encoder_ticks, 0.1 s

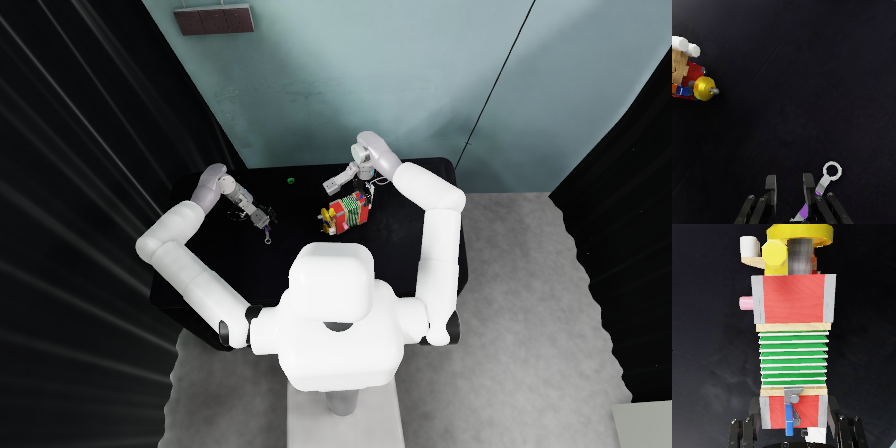R joints 107 11 -130 -54 40 4 70, 536 -89 159, 0 0 -100, 88 48 0, 60. L joints -99 46 121 -67 -22 -42 -59, 452 243 109, -10 -46 -88, -67 68 -28, 28. Camera -193 4 1278, 48 0 -88, 0 -100 0
3262,2173,571,1431,2501,2098,2845,60,920,2569,3420,1286,1796,1570,1373,28

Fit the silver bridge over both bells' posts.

3262,2173,571,1431,2501,2098,2845,20,893,2580,3426,1227,1913,1584,1412,27
